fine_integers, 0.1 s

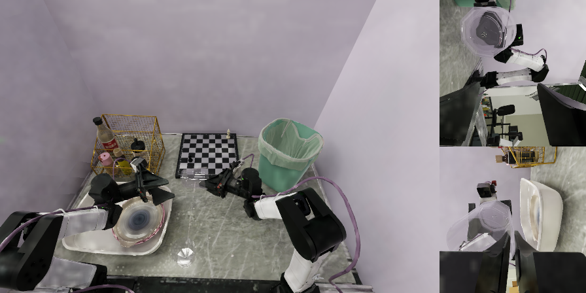R 326 -6 164, 44 89 -11, -4 -11 -99, 5. L 264 113 222, 36 -93 6, -4 5 100, 84. Camera -99 -64 803, 70 0 -71, 3 -100 2
32588,-637,16420,-16564,3737,-3564,499,26399,11343,22212,14951,2658,3100,8424

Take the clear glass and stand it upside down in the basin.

32456,-893,17480,-15549,3408,-3382,0,28166,10553,21483,14837,3523,3458,8516
